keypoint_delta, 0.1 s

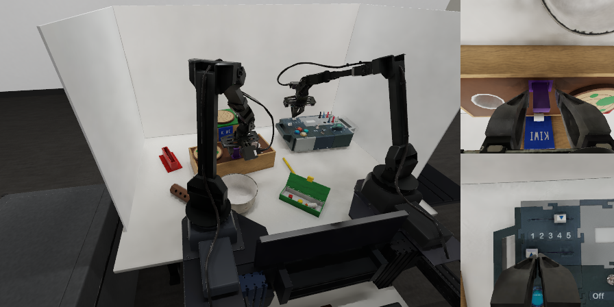R 325 519 1033, -7 94 32, 99 2 16, 0. L 25 548 761, -14 93 33, -94 -2 -35, 40. Camera 664, 0 59 81, 100 0 0

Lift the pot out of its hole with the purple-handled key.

R500500500500500500500500500 L496491518510509478519506480
